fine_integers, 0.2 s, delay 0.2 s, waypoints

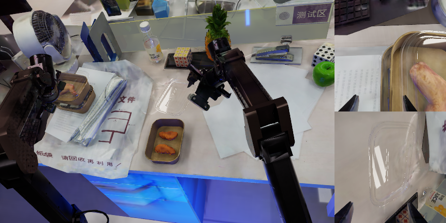R 506 13 89, 16 66 -73, 20 70 68, 52. L 392 499 178, 30 55 -78, 96 -18 23, 40. Camera -121 -192 834, 55 31 -77, 18 -95 -24
50570,1331,8904,3775,28248,11167,5198,39239,49905,17828,-20655,-18462,-9105,3999

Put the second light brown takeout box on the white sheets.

50569,1319,8889,3738,28212,11186,5173,40293,49689,17064,-20677,-18467,-8963,1612
